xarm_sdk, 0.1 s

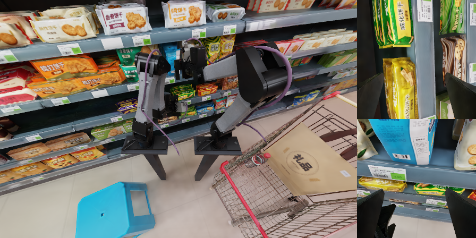R 382 1 58, 84 44 -31, 45 -89 -4, 86. L 329 63 -158, 74 -45 -50, -61 -14 -78, 86. Camera -259 8 441, 61 2 -79, 1 -100 -1
right.set_servo_cartesian([382.1, 0.6, 57.6, -173.1, -71.6, 20.1])
right.set_gripper_position(842)
left.set_servo_cartesian([328.7, 62.5, -158.1, -122.5, -22.4, -107.7])
left.set_gripper_position(841)

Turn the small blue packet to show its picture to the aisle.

right.set_servo_cartesian([388.3, 14.0, 35.0, -176.8, -74.9, 16.7])
right.set_gripper_position(847)
left.set_servo_cartesian([325.7, 63.5, -152.0, -122.3, -22.4, -107.8])
left.set_gripper_position(850)
